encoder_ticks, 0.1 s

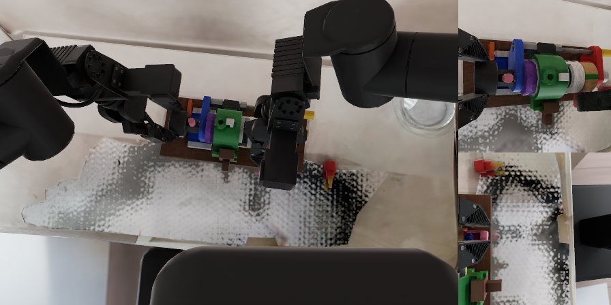R joints -85 -26 113 -98 4 -14 66, 295 -12 71, -25 1 -97, 6 100 0, 20. L joints 157 122 135 -120 -1 39 -62, 347 156 67, -2 -46 -89, -100 4 0, 44. Camera 135 36 855, 21 2 -98, 9 -100 0
1081,1755,3338,931,2095,1887,2803,20,3837,3440,3579,679,2037,2488,1342,44

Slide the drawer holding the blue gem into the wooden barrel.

1080,1754,3338,931,2095,1887,2802,34,3837,3440,3578,678,2037,2488,1342,0
